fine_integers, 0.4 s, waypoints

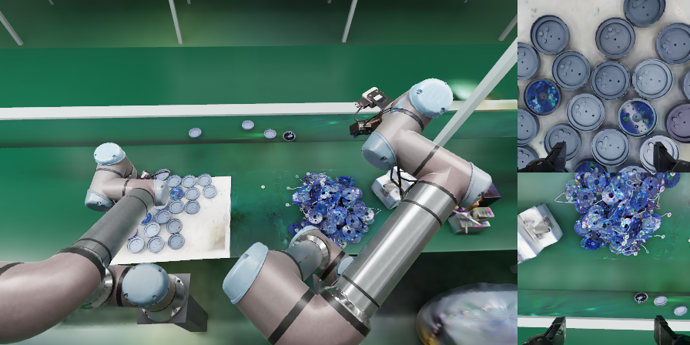R 369 -368 434, 50 -3 -87, 0 100 -3, 88. L 348 420 107, 9 2 -100, -82 57 -6, 87. Camera -198 -4 1062, 56 -3 -83, -3 -100 1
36933,-36814,43366,-104,26226,-389,8760,34828,42004,10707,-14236,26990,-322,8736

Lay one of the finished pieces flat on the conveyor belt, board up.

36933,-36814,43367,-104,26226,-390,8760,30690,43221,4738,-17751,25952,84,8737
